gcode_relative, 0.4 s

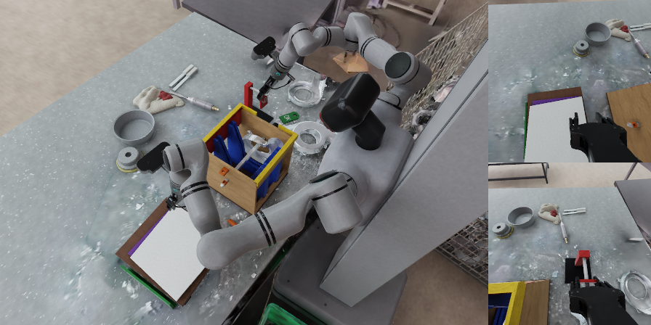R 423 -212 188, 37 -3 -93, -9 -100 -1, 42. L 386 322 205, 26 -4 -97, -14 -99 0, 51. Camera -27 595 1090, 31 -46 -83, -83 -56 0

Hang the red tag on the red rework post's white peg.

T1 G91 G1 X19.2 Y-1.0 Z-2.5 A0.0 B0.0 C0.0 S0.2
T2 G91 G1 X0.0 Y0.0 Z0.0 A0.0 B0.0 C0.0 S51.4
